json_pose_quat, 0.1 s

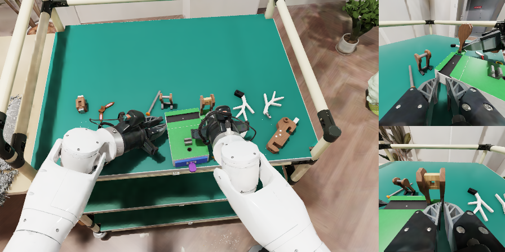R 628 -99 55, 86 9 -50, 10 -100 -1, 7. L 615 43 31, 53 -71 -47, -80 -60 0, 15. Camera 179 6 746, 51 -5 -86, -9 -100 1
{"right": {"position": [0.628, -0.099, 0.055], "rotation": [0.027, -0.864, -0.041, -0.502], "gripper": 0.007}, "left": {"position": [0.615, 0.043, 0.031], "rotation": [0.231, 0.766, -0.384, 0.461], "gripper": 0.015}}

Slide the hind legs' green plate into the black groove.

{"right": {"position": [0.627, -0.093, 0.054], "rotation": [0.025, -0.865, -0.041, -0.500], "gripper": 0.000}, "left": {"rotation": [0.232, 0.765, -0.384, 0.461]}}
